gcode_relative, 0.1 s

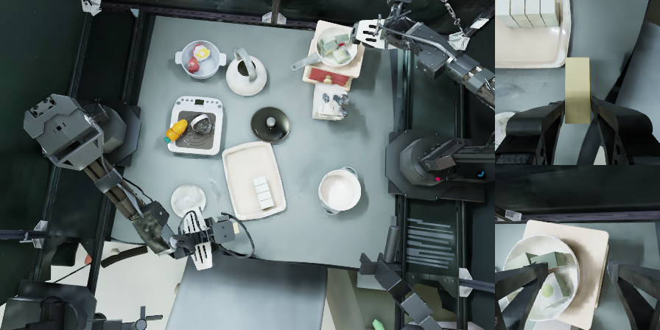R 303 -245 175, 51 23 -83, 7 -97 -23, 62. L -257 97 69, 17 -44 -88, -94 -35 -1, 28. Camera -262 24 1056, 20 1 -98, 10 -99 1

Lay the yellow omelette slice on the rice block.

T2 G91 G1 X12.3 Y19.1 Z3.4 A0.0 B0.1 C5.8 S16.8
